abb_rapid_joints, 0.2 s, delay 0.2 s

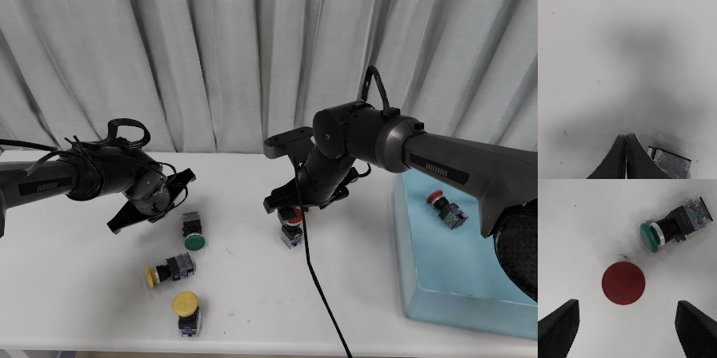R joints 27 121 -96 1 51 -1, 439 -74 106, 30 15 -94, 45 -89 0, 70. L joints -19 122 -83 24 33 -78, 483 185 57, 48 9 -87, 59 -77 24, 0. Camera 4 -11 556, 75 -1 -66, -1 -100 1
T_ROB_R: MoveAbsJ [26.9,121.1,-95.9,1.1,50.9,-1.4], vmax, fine, tool0;
T_ROB_R: g_MoveTo 69.7;
T_ROB_L: MoveAbsJ [-19.0,122.0,-83.0,23.7,33.3,-77.8], vmax, fine, tool0;
T_ROB_L: g_MoveTo 0.0;

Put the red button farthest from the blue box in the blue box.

T_ROB_R: MoveAbsJ [26.8,121.3,-96.8,0.9,50.8,-1.4], vmax, fine, tool0;
T_ROB_R: g_MoveTo 70.4;
